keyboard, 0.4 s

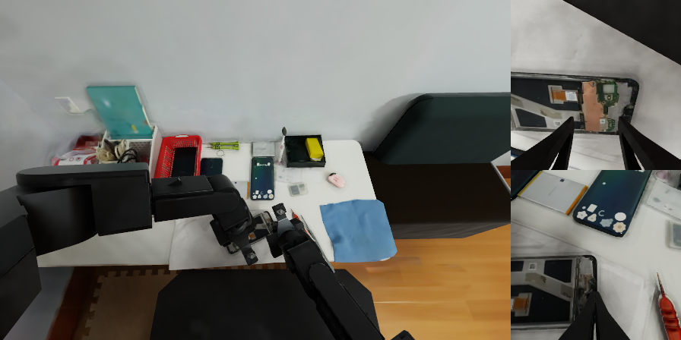R 57 653 196, -29 71 65, 91 0 41, 1. L -56 642 170, 0 100 0, -88 0 -48, 45. Base. Camera 669, 0 86 50, 100 0 0

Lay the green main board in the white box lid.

R> x1 L> d1 f4 s8 k1
